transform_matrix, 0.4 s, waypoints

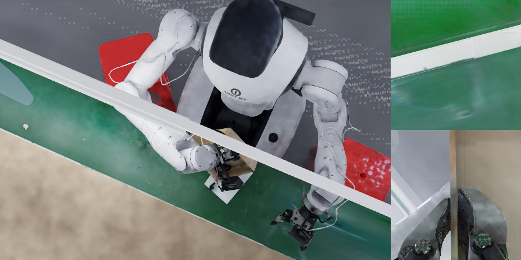R 257 83 256, -49 51 -70, 33 -64 -70, 4. L 454 349 176, 78 -21 -58, -25 -97 1, 120. Camera 628 81 1905, -22 -10 -97, -40 92 0
right matrix: 0.806 0.331 -0.491 0.257 0.574 -0.638 0.513 0.083 -0.143 -0.695 -0.704 0.256; gripper: 0.004
left matrix: 0.567 -0.252 0.784 0.454 -0.138 -0.968 -0.211 0.349 0.812 0.012 -0.584 0.176; gripper: 0.120

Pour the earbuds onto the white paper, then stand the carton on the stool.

right matrix: 0.808 0.331 -0.487 0.258 0.572 -0.640 0.513 0.082 -0.142 -0.693 -0.707 0.256; gripper: 0.001
